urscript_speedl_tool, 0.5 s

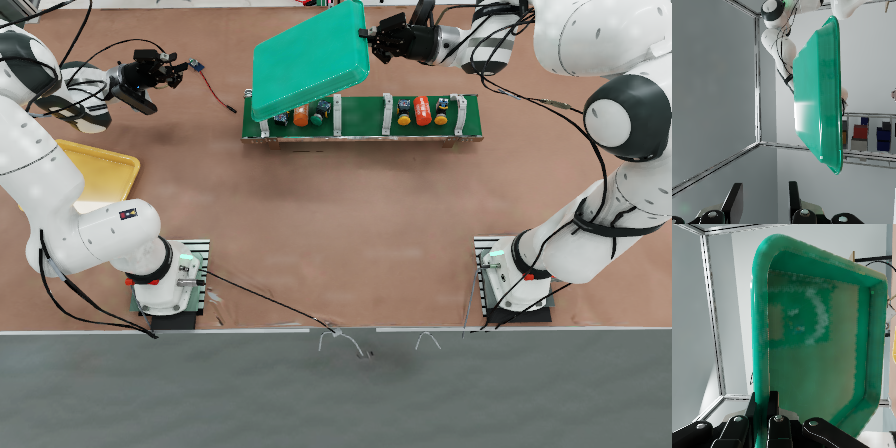R 58 658 643, -98 -21 -2, -20 98 -6, 10. L -433 778 677, 93 -37 1, 37 93 1, 36. Camera 1068, -1 96 27, 100 1 0

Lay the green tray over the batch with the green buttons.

speedl(in_tool([0.000, -0.002, 0.001, 0.00, -0.01, 0.00]), a=5) # right
rq_move(255) # right
speedl(in_tool([0.000, 0.000, 0.000, 0.00, 0.00, 0.00]), a=5) # left
rq_move(152) # left
